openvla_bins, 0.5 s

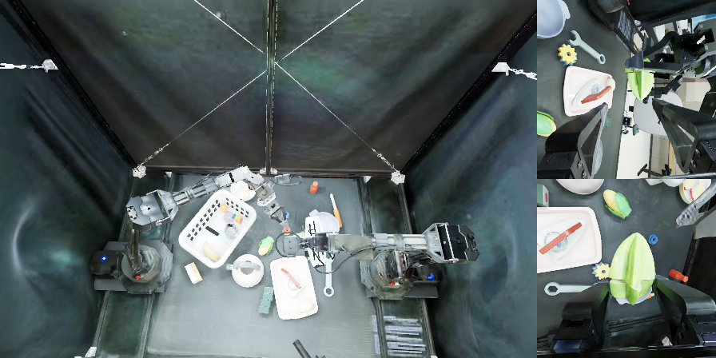R 123 205 1039, -27 15 95, -12 -99 12, 45. L 51 151 1038, 63 76 15, 17 5 -98, 56. Camera 1248, 1 -45 -89

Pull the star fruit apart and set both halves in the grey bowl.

128 128 128 129 127 129 115 133 137 133 128 128 127 231
